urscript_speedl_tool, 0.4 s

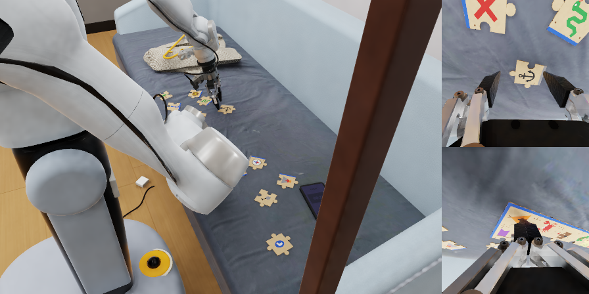R -15 812 828, 30 88 37, -78 0 63, 0. L -14 790 1200, 24 97 -7, 12 5 99, 65. Camera 823, -1 64 77, 100 1 0

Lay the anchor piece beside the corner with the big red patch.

speedl(in_tool([0.000, 0.000, 0.000, 0.00, 0.00, 0.00]), a=5) # right
rq_move(255) # right
speedl(in_tool([-0.009, 0.023, 0.017, -0.03, -0.01, 0.13]), a=5) # left
rq_move(81) # left
